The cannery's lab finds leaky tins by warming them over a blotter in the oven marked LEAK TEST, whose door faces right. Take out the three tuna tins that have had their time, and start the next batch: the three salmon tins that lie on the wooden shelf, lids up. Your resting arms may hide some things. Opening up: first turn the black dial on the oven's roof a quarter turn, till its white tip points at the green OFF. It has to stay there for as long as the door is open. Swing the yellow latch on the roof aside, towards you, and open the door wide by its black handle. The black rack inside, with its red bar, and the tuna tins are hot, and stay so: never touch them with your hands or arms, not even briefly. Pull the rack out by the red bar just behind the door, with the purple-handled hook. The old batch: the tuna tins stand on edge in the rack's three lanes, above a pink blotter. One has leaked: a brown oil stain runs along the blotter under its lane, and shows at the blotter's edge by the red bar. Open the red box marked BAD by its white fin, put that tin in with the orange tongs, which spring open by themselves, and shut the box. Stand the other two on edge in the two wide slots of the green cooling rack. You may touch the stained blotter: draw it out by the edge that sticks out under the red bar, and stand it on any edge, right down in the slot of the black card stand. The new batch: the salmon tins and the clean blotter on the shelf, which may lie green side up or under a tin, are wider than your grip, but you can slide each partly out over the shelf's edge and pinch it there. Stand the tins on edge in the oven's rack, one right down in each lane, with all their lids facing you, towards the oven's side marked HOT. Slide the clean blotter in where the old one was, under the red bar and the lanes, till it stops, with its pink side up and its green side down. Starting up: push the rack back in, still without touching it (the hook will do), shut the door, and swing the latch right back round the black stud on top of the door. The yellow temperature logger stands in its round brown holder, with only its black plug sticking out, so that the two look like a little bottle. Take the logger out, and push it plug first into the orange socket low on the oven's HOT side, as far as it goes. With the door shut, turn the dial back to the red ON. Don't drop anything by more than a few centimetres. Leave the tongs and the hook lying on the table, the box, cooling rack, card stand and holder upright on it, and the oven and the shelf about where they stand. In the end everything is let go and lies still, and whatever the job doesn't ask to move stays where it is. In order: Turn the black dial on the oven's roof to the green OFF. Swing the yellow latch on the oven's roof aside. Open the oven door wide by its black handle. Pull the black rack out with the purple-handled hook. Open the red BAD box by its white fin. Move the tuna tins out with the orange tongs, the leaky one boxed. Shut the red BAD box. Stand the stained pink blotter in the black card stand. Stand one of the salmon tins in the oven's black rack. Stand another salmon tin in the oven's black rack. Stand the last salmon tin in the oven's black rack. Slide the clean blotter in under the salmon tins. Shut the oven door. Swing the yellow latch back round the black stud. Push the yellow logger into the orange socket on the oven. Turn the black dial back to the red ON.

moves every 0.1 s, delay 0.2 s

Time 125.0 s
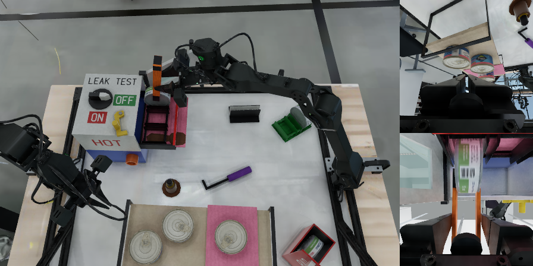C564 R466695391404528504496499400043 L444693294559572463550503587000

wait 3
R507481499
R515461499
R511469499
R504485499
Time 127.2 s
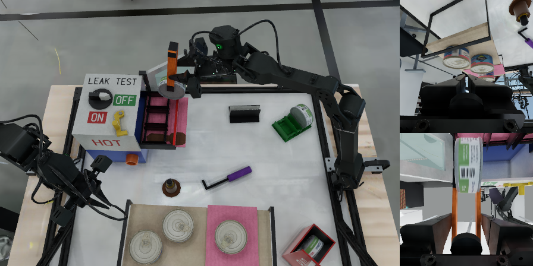C564 R483682392407532516483497402043 L444694294559572463550503587000

R560500501497515496490
R565504499497516496490
R567510496497517496490
R569516495497517496490
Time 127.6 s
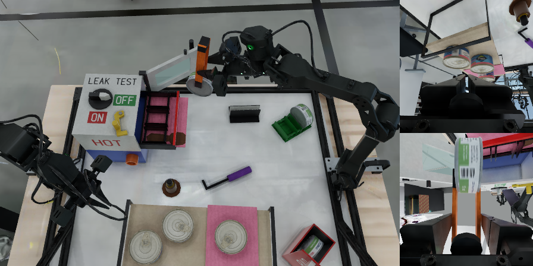C564 R507680393414538533462496407043 L444694294559572463550503587000

R570520493497518497490
R569527491497518497490
R567531490498517497490
R564534490498517497490
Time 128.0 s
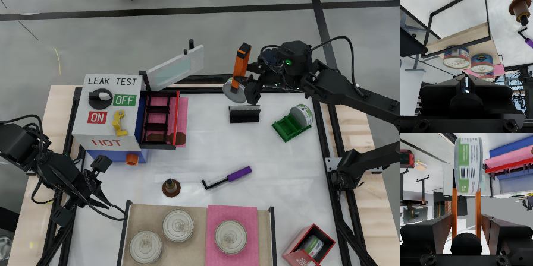C564 R535687390426543552441495420043 L444693294559572463550503587000

R559536490498516497490
R553537490499515497490
R547537491499514497490
R540535492499512498490
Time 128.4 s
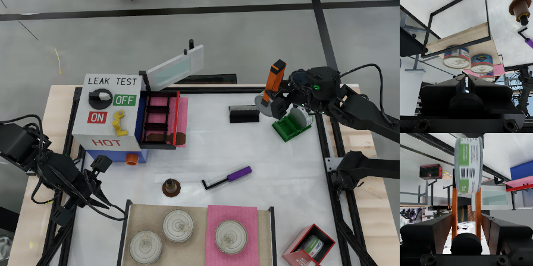C564 R560701386441547565425497434043 L444693294559572463550503587000

R533531494499510498490
R526525495500508499490
R518518496500506499490
R510511498500504499490
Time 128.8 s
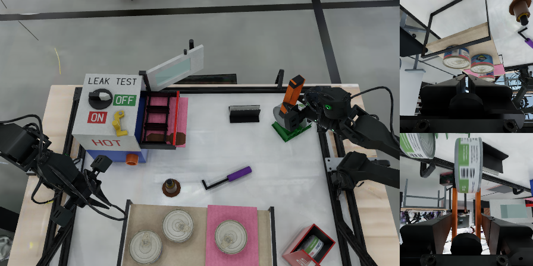C564 R574713383452549573416499446043 L444693294559572463550503587000

R504504500
hold
hold
hold
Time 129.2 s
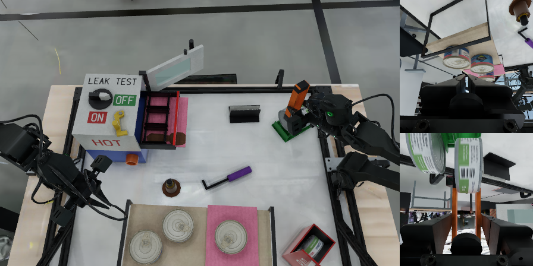C564 R576716383456549575414500449043 L444694294559572463550503587000

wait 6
R500504500
R500507500
R500509500
R500508499
R500507499
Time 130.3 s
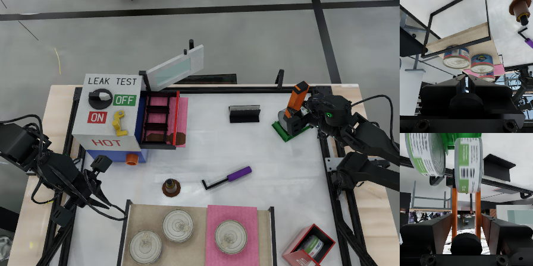C564 R576718383455549575414500449043 L444693294559572463550503587000

R500507500
R500505500
R501505500
R500505500
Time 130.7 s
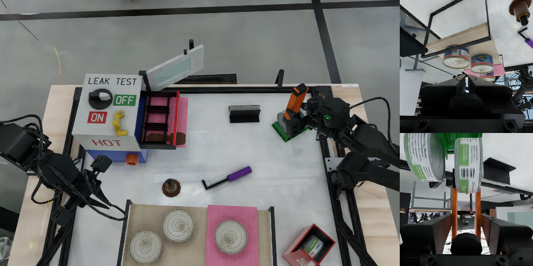C564 R576720383455549575414499449043 L444693294559572463550503587000

R500506500
R500506500
R500506500
R500506500
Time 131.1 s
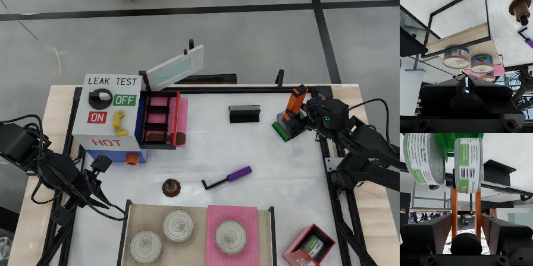C564 R576722383455549575414499449043 L444693294559572463550503587000

R500506500
R500506500
R500506500
R500505499
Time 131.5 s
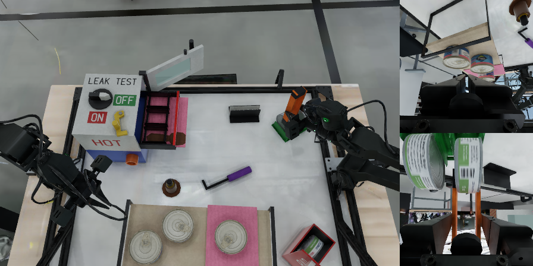C564 R576724383455549575414499449043 L444693294559572463550503587000

R501502500500500500514
R501500500500500500506
R500501500500500500505
hold
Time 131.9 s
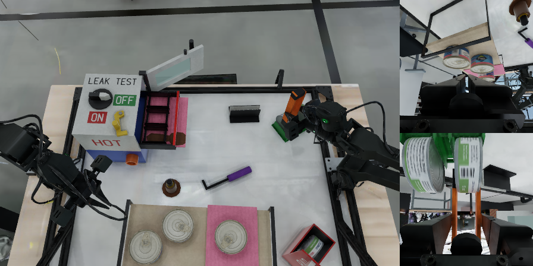C564 R577724383455549575414499449051 L444693294559572463550503587000

hold
R501502499
R501503499
hold
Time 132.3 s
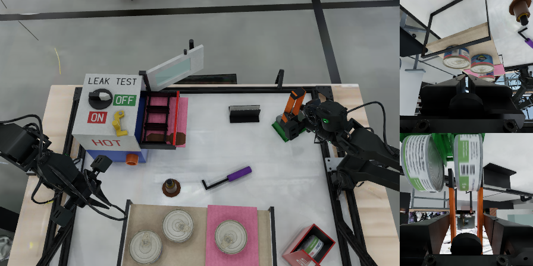C564 R576724383455549575414499449050 L444693294559572463550503587000

hold
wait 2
R500477500
R501454500
R501464500500500500460
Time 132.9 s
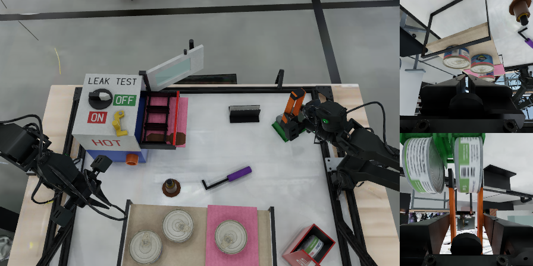C564 R576722382455549575414499449050 L444693294559572463550503587000

R501488500500500500460
R500501500500500500464
R500501500500500500470
R500500500500500500470
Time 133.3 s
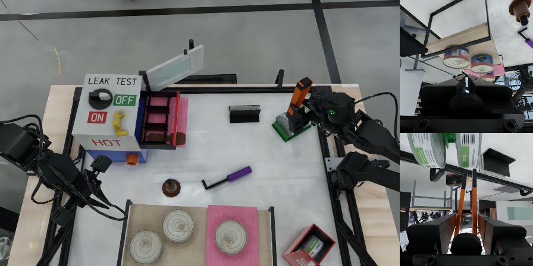C564 R577713383455549575414499449032 L444693294559572463550503587000

R500500500500500500470
R485490493496495496490
R472481487492490491490
R465473484492488490490
R466476485491488489490
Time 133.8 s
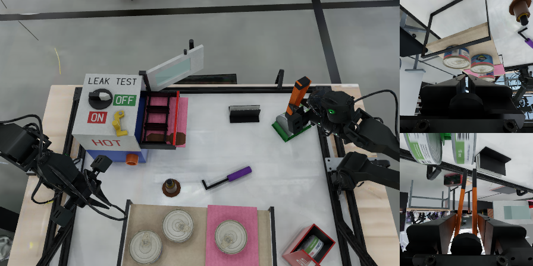C564 R571708380452554570418500443032 L444693294559572463550503587000

R480485491494493494490
R494494498498498498490
hold
hold
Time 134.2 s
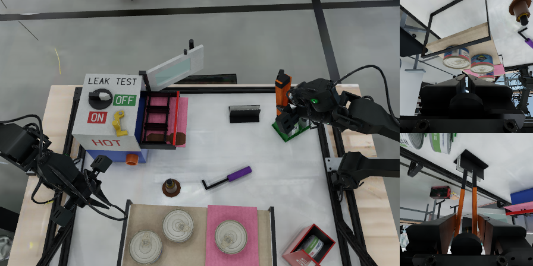C564 R562704376452565559424504435032 L444693294559572463550503587000

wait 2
R497505495499497498490
R489522482494490491490
R482543463489481481490
R482560444484473472490
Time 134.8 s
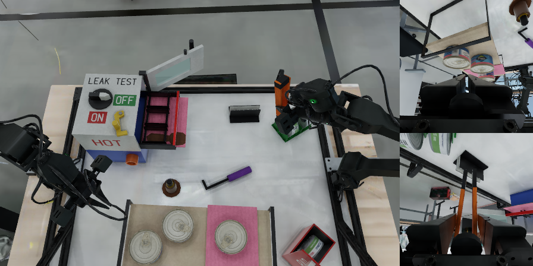C564 R561707374453569555427505431032 L444693294559572463550503587000

R492567430483468465490
R508568422483465459490
R526561420485465457490
R541549428488466457490
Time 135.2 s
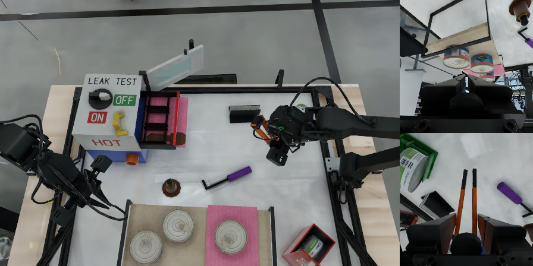C564 R557732347476595520467511406032 L444693294559572463550503587000

R549537441492470459490
R549525457495475464490
R540514472498481472490
R525506485499489483490
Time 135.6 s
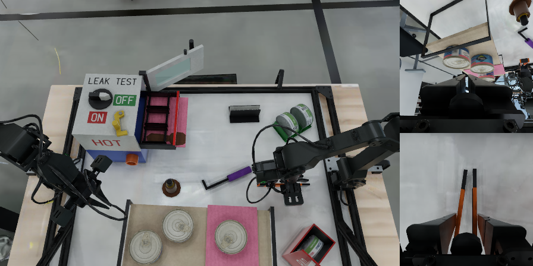C564 R575748323527596507514504401032 L444693294559572463550503587000

R510502494500496493490
R503500499
hold
hold
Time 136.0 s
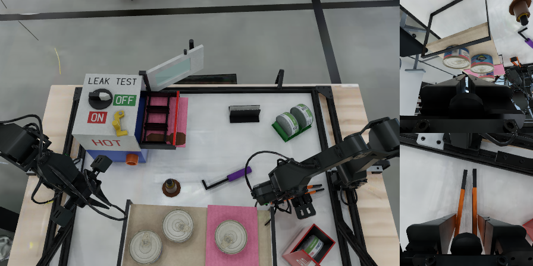C564 R581750319539591510524501403032 L444693294559572463550503587000

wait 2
R500502500
R501505501
R501506501
R502505501
R502505500
R502505500
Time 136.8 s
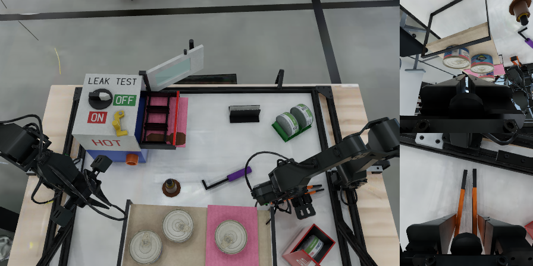C564 R581751319539591510524501403032 L444693294559572463550503587000

R502505501
R501505501
R501505501
R502505501
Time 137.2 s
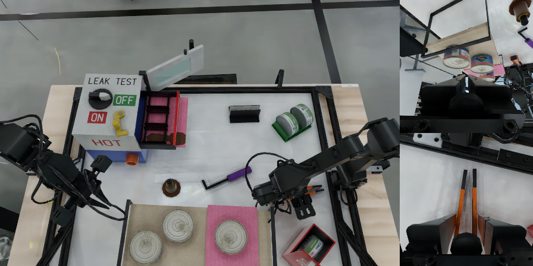C564 R581753319539591510524501403032 L444693294559572463550503587000

R502506501
R502506501
R501503500
R501501500500500500540
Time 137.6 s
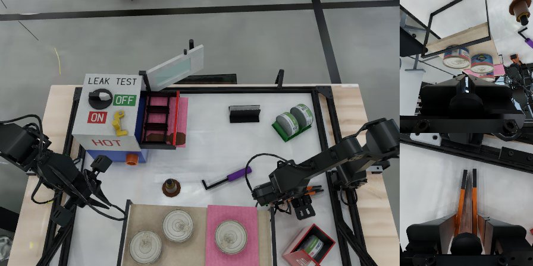C564 R582755320539591510524501403032 L444693294559572463550503587000

R500501500500500501540
R500501501500500500534
R500500500500500500513
hold
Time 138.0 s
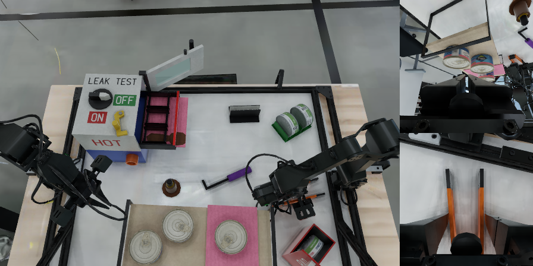C564 R582756320539592510524501403069 L444693294559572463550503587000

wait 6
R499478496499500501500
R499455492497500502500
R495448481493499506500
R491453470490500510500
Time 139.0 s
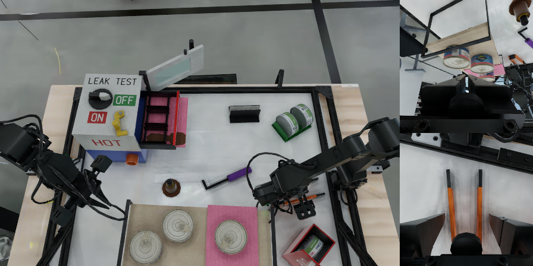C564 R581747318537592509524500403070 L444693294559572463550503587000

R489455465488500512461
R490454465488500511461
R490455465489500511473
R489455465489500511493
